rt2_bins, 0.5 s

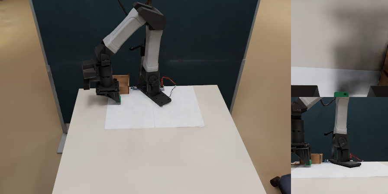R 169 -45 25, -2 0 -100, -51 -86 1, 20. Camera 649 816 787, -47 -64 -61, -80 59 0

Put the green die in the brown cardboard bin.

0 111 105 177 128 128 116 255
